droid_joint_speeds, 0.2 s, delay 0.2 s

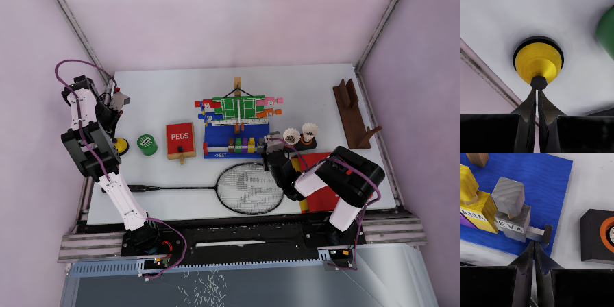R joints 44 100 23 52 30 9, 316 -107 32, 91 19 -36, 23 -97 5, 0. L joints 23 126 111 -69 8 50, 393 473 83, 15 -10 -98, -48 -88 1, 0. Camera -184 38 978, 47 -1 -88, -4 -100 -2

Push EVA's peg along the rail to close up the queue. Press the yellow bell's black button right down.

[0.15, 0.14, 0.24, -0.15, 0.16, 0.10, 1.00, 0.00, 0.01, 0.01, 0.00, 0.00, 0.00, 1.00]
